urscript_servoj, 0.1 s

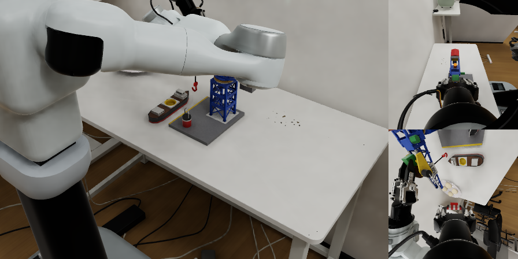R joints 13 48 -66 111 -134 22 -3, 484 115 278, 44 75 -50, -87 22 -43, 60. L joints -27 -70 70 -57 -53 21 56, 616 -48 252, 0 -59 -81, -100 -1 0, 28. Camera -436 -816 919, 62 49 -61, 62 -79 0
servoj([0.2238, 0.8390, -1.1470, 1.9416, -2.3350, 0.3903, -0.0534]) # right
rq_move(86) # right
servoj([-0.4778, -1.2220, 1.2278, -0.9997, -0.9294, 0.3658, 0.9733]) # left
rq_move(176) # left

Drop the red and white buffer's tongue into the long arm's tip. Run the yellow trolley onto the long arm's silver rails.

rq_move(201) # right
servoj([-0.4764, -1.2350, 1.2252, -0.9956, -0.9323, 0.3742, 0.9654]) # left
rq_move(186) # left
